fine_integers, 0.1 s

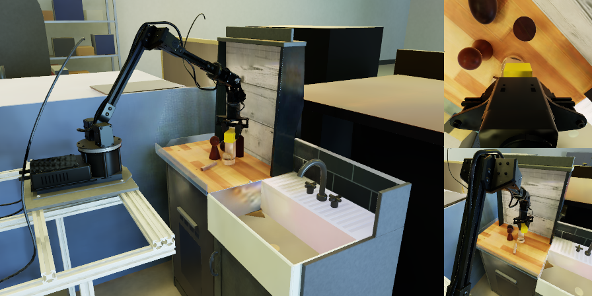R 393 88 92, -2 0 -100, 71 -71 -2, 29. Camera -112 -847 421, 43 84 -33, 89 -45 -1
39304,8802,9209,-28953,-11949,291,2883

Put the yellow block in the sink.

39386,6143,10688,-29356,-11131,13,0
